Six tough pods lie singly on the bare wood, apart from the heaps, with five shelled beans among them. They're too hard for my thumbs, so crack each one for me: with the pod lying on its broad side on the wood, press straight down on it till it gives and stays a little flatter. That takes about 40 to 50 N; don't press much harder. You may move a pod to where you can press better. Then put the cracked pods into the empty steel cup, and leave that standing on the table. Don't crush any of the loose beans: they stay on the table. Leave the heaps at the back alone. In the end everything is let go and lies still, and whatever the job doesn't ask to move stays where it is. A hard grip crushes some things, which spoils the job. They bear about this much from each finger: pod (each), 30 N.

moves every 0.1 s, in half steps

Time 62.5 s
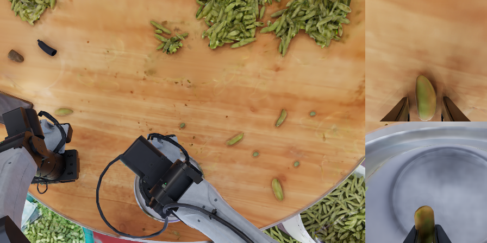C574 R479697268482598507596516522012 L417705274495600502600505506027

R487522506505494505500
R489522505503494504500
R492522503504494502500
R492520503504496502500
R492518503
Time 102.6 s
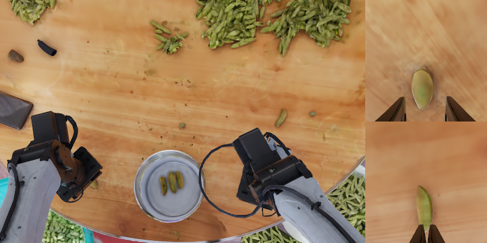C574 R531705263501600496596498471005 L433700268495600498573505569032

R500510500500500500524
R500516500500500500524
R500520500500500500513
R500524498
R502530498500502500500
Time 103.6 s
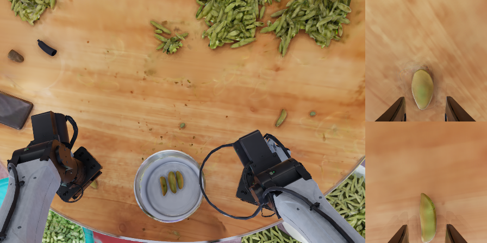C574 R530707264500600499596500471028 L433700268495600498573505569032

R503524494
R503522492
R503522494
R505522493
R503518494
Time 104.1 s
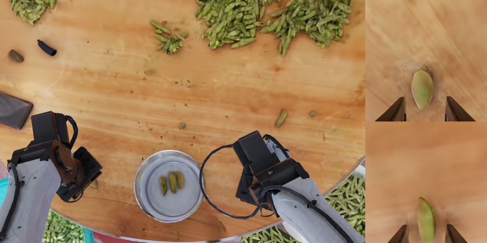C574 R531709263500600498596499471028 L433700268495600498573505569032

R502510496
hold
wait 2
R500500502502500500495 L500500500500500500495
R500500502502500500495 L500500500500500500495
R500500500502500500492 L500500500500500500492
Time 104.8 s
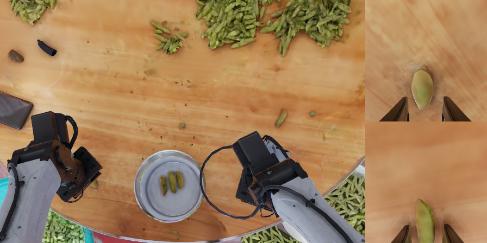C574 R531710263500600497596499470024 L433700268496600498573505569027

R502500500500500500492 L500500500500500500492
R502500500500500500492 L500500500500500500492
R500498498500500500492 L500500500500500500492
R500498498500500500493 L500500500500500500492
R500498498500500500495 L500500500500500500493
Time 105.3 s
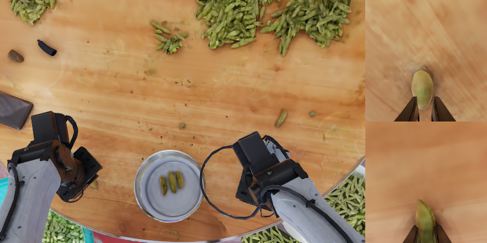C574 R531710263500600498595499470012 L433700268496600498573505569012

L500500500500500500494
hold
R494472499500496500500
R488446500502494500500
R478422501502488502500
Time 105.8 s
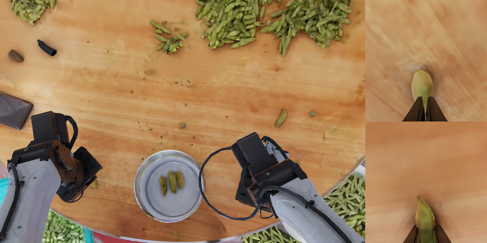C574 R530708262501600497596498472012 L433700268496600498573505569005

R465402510505486505500
R456400511507484505500
R453408502503482504500
R452414496502480502500
R452414498502480502500
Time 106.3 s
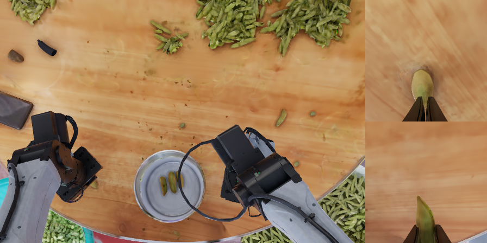C574 R521694265498600501598502480012 L433700268496600498573505569005

R448418499502480502500
R446422499502482502500
R440434498500482502500
R438448498500482500500
R432460499498482500500
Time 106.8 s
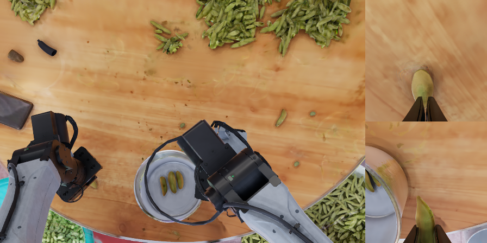C574 R507680266494600505600506494012 L433700268496600498573505569005

R427466501500484500500
R423474504502484500500
R423482504502484500500
R427492507504486500500
R430498509504488500500
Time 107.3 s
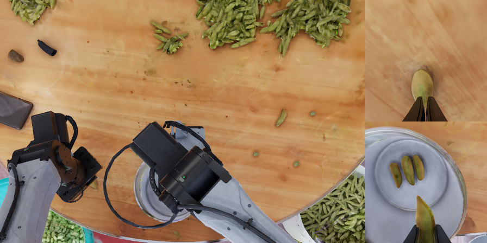C574 R490678267493600506600507506012 L433700268496600498573505569005

R440510511506488501500
R446518513506490501500
R458532515508490501500 L497502494
R461540519510488503500 L494506487
R471552519511486505500 L494512487
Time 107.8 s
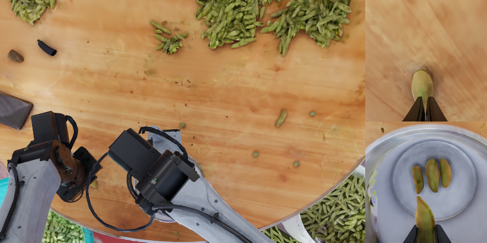C574 R482685267491599506599508513012 L433701268495600498573505569005

R482568516512484503500 L497520490
R488572515512482501500 L497522490
R484564518512482503500 L497524490
R481548520513484506500 L498528488
R484538518511486505500 L498532486498500498500
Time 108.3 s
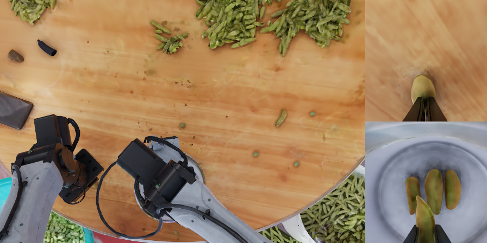C574 R481698267490599508598508521012 L433703268495600498573505569005

R486526516510490503500 L498540484496500498500
R488520515508494501500 L501552480494500497500
R490512513506496501500 L501564476492500497500
R495508511506496501500 L501578474492500497500
R497504510504496499500 L501584474490500497500
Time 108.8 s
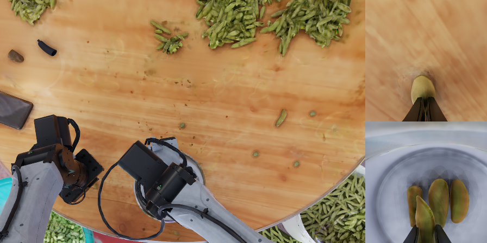C574 R480702268489599509597509523012 L433703268495600499573504569005

R497502508 L501588476492500497500
R497500508 L501588476492500497500
R497500508 L501594474492500497500
R497498508 L501598474490500497500
R495496507 L501600472490500497500
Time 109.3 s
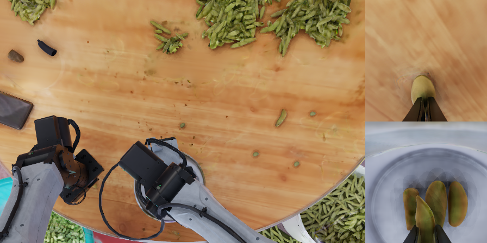C574 R481703268490599510597508524012 L433704268495600499573504569005

R495492507 L501602472490500497500
R500500500500500500500 L500500500500500500500
R500500500 L500500500
L500500498
L498504498
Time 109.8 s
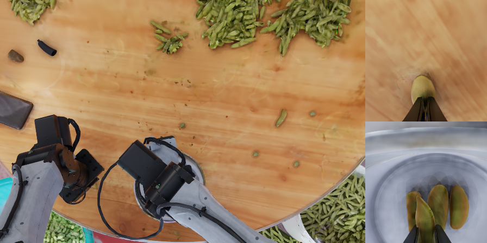C574 R480702269490599511597507524012 L433704268495600498573504569005

L498504498
L498504498
R500500500500500500521 L498486498
R500500498500500500521 L498470498
R502472498498504500512 L498470498
R502442498498508500500 L500472500
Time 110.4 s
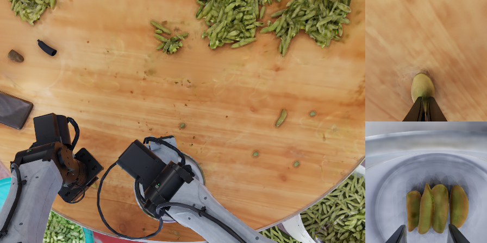C574 R480701269490599510597507524031 L433702268496600498573505568005

R502418498496514500500 L500478498
R506404497494518499500 L500482498
R519402494492522499500 L498484500
R529402494492524497500 L498484502
R543418497490522497500 L498486502
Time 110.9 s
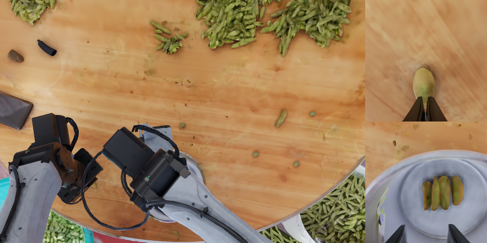C574 R478687270490599510598508517031 L433701268495600498573505568005

R550428502492520497500 L500490502
R565446512492520499500
R570458519494520499500
R577472526494522501500
R579482530494522503500
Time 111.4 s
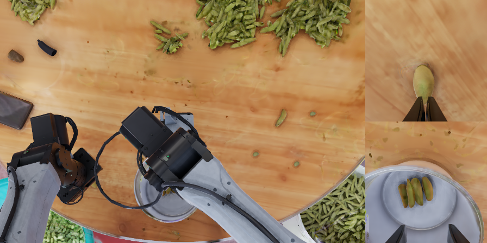C574 R489680275494600507600505504031 L433700268495600499573504569005

R583496533494522503500
R585506529494520501500
R581512528494520501500
R575512532496518503500
R572512535497518506500
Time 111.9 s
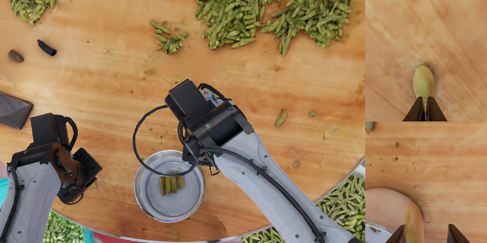C574 R505684283498600503599503489031 L433700268495600499573504569005

R572516535497518506500
R572522533498518504500
R570526533496518503500
R568530533496518501500
R570538533494518501500
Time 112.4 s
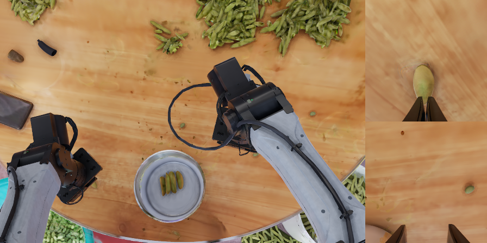C574 R519688292498600504597503476031 L433700268495600499573504569005

R573544531492518501500
R573546531492518501500
R573544531492518501500
R568540533492518501500
R545526524496512501500
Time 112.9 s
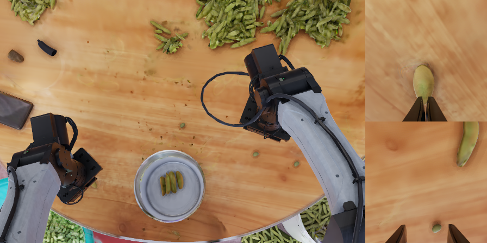C574 R534696299500600499593500463031 L433700268495600499573504569005

R539518525498510502500
R537512523500510502500
R539514525500510502500
R534514516498510502500
R531512514498508500500
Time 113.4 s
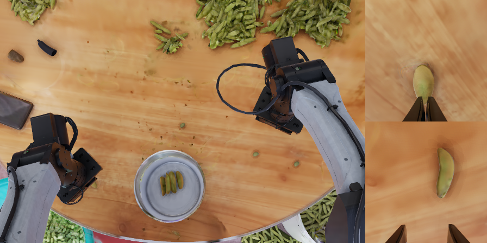C574 R540699303500600498591499458031 L433700268495600499573504569005

R525508513498506500500
R525508511500506500500
R527508509498506500500
R524508505498506500500
R522508505498506500500
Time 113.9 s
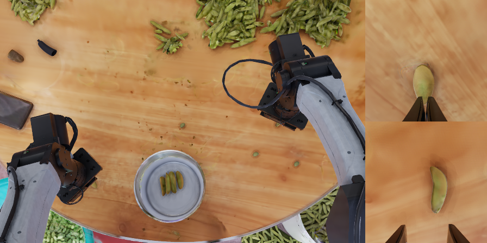C574 R543701305500600498590499456031 L433700268495600499573504569005

R522508505498506500500
R525508507498506500500
R523506507498506500500
R518504502
R512502500
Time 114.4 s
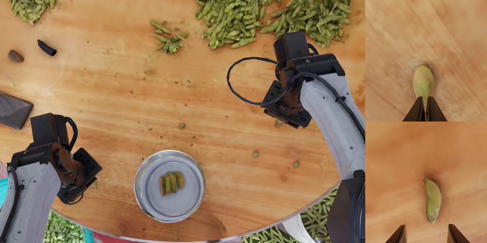C574 R545702307500600498589499454031 L433700268495600499573504569005

R510502497
R510502497
R511502495
R509502495
R504502497
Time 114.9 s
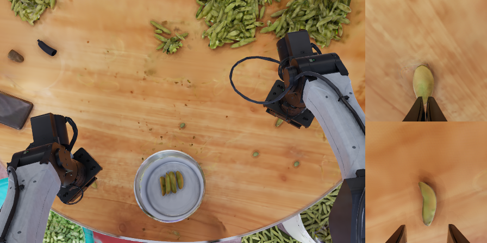C574 R546702307500600497588499453031 L433700268495600499573504569005

R500502496
hold
hold
hold
R502512502500498500500 L498506498498500500529
R503522504500496500500 L497510494498500500529
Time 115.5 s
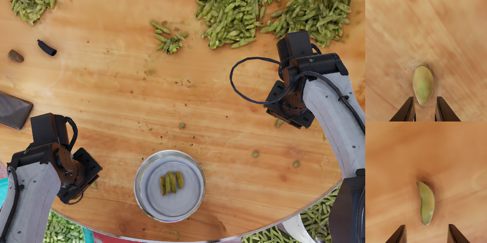C574 R547702306500600497588499453031 L433700268495600499573504569026

R503524504 L497510494498500500516
R503526506 L497516492
R503524504 L497520490
R503524504502498500500 L498524488
R502526500 L498530484492500497500
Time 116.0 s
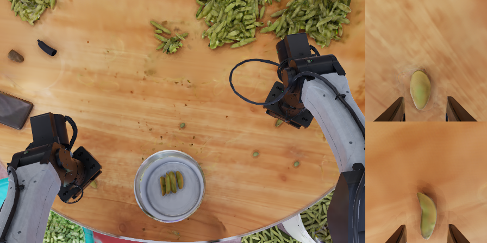C574 R547706307500600497589499455031 L432700269495600501573503568034

R502528500 L498534482490500497500
R502522500 L499532480490500497500
R502520500 L501532480490500497500
R502520500 L501530480492500497500
R502518498 L501528480492500497500
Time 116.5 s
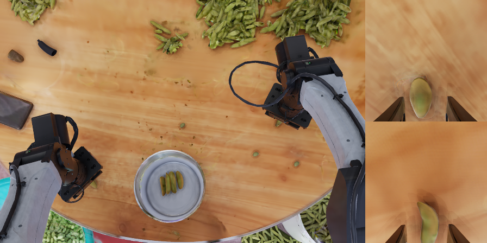C574 R547708307500600497589499455031 L432703269495600501573503568034

R502516498 L503526478490500497500
R502512498 L502522480492498497500
R502510498 L502522480492498497500
R502510498 L502520480492498497500
R502510496 L502520480490498497500
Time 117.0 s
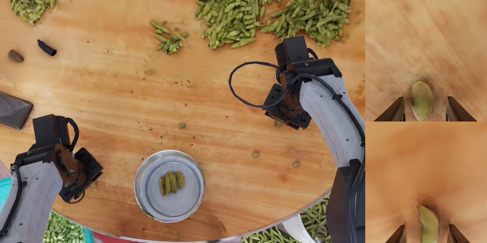C574 R547709307500600497589499455031 L432704269495600500573504568034

R502508498 L500516484492500497500
R502504498 L500510488
L501504492
L501504492
L501504492
R500502500500500500495 L501504492498500500495
R500500500500500500495 L501502492498500500495
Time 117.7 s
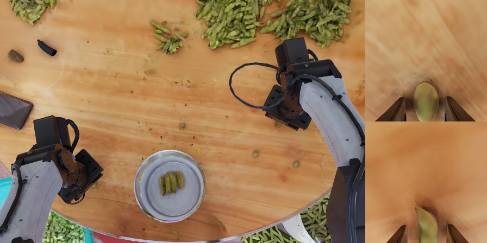C574 R547710307500600497589499455029 L432705268496600498573504568031

R500500500500500500492 L501502492498500500492
R500500498500500500492 L501502494498500500492
R500500498500500500492 L503502494498500500492
R500500498500500500492 L503502494498500500492
R498500498498500500492 L501502494498500500493
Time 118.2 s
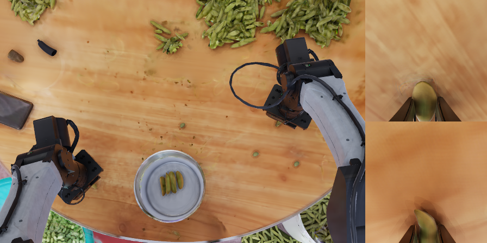C574 R547710307500600497589499455016 L432705268496600498573504568019

R499500496498500500493 L501502494498500500495
R499498496 L505474495498504500500
L509448495500506500500
R497478494498494500500 L517422496502512498507
R495458489498490500506 L519400506508516499500
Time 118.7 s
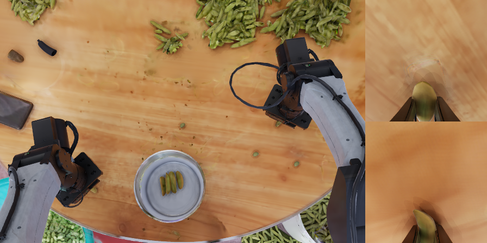C574 R547710307500600497590499456013 L433701266497600496574505567018

R494448481498482500500 L525392513512518500500
R491436477500476500500 L535396508508520499500
R485432474504472500500 L544404501506522499500
R482432469506472501500 L548408500506522499500
R477444459506468501500 L559416497506520499500
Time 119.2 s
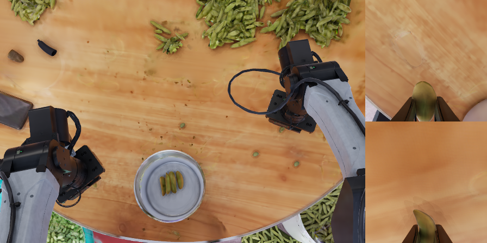C574 R548705302501600495594498467013 L439685267496600501582502558018

R470456450504464500500 L567424498508520499500
R465464445504460502500 L577438500508518499500
R464468449508458503500 L579446500508516497500
R464468453512456503500 L582456502510512497500
R464470453512456503500 L582462504512512498500
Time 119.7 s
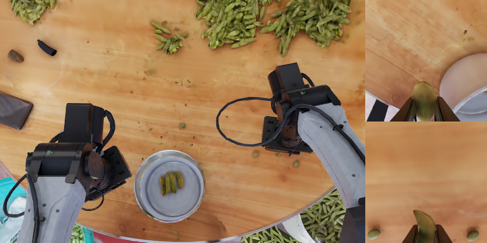C574 R544704289502600491599497487013 L452678266498600503589501546018

R463470457513456506500 L584466506514512498500
R463472457511456505500 L584470508514510498500
R465474455511456505500 L583476510516510498500
R463474455511456505500 L585478513518510498500
R463478457511458505500 L577488516518508498500
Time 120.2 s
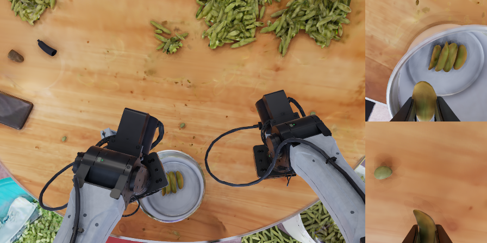C574 R539704276503600492599498515013 L471678264500600505594498533018

R465482459511458505500 L568498519518506498500
R468490470509464505500 L552516519516506500500
R473496476509468505500 L544536516514506502500
R475500489509472505500 L530554516512508501500
R479500493509476505500 L524558519514510500500
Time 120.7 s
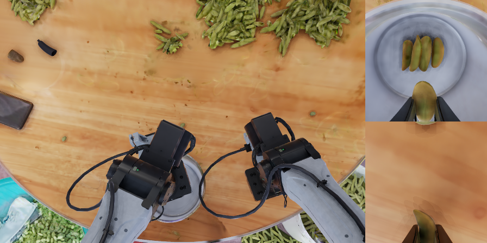C574 R536707268504600493594499534013 L479685263500600508596497526018

R479494503511482505500 L515538524516508500500
R483492508511486505500 L515530528516510498500
R483490510509488505500 L515524528516510498500
R483490510509490505500 L511528524514510500500
R483488508507492505500 L510520519512510500500
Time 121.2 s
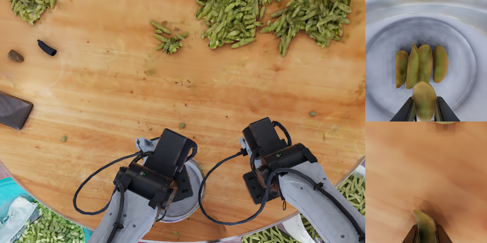C574 R535709267504600495592499540013 L480694263501599511597496523018

R485490506507494505500 L509512521512508500500
R485490504505494505500 L511508522512506500500
R485492504506496503500 L510510519510506501500
R485492504506496503500 L508510515510506501500
R485494504506496503500 L508510515510506501500
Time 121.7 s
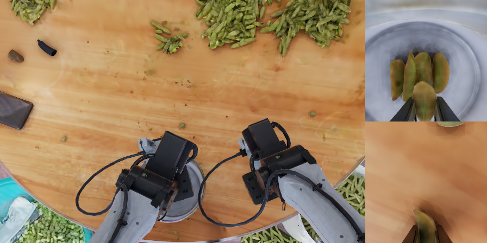C574 R535709268503600496591499541013 L480698264502599513598495520018

R487496504503496504500 L508510515510504501500
R487496504503496504500 L508506515508504501500
R487496504503496504500 L508502515508504501500
R487496504503496504500 L506496515508502501500
R487496504504498502500 L506494515508502501500
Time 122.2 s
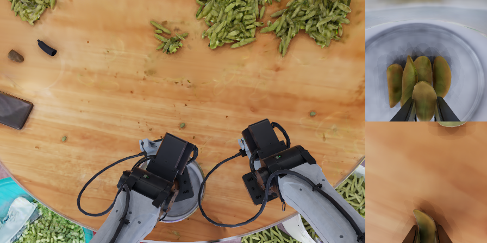C574 R535710268503600496591499541013 L480700264502599514598495520018

R487496504 L506494513506502501500
R487496504 L506494513506502501500
R488496502 L505494511506502501500
R488496502 L505494509
R490496503 L503494508
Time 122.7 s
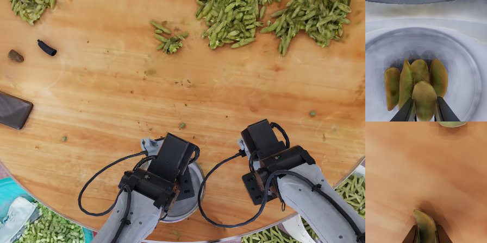C574 R535709268504600496591498541013 L480700265502599516598495519018

R490496503 L503496506
R490496503 L501496504
R490496503 L501496504
R490496503 L501496504
R490496503 L501496504
R490496503 L502496502
R490496503
R490496503
R490496503
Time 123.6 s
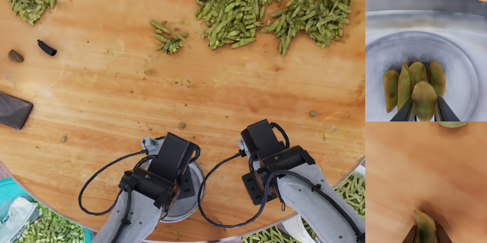C574 R535709268504600496591498542013 L481699266502599517598495518018

R490496503503498504517
R490496501501498504517
R496480498501500504511
R503464492
R505464493
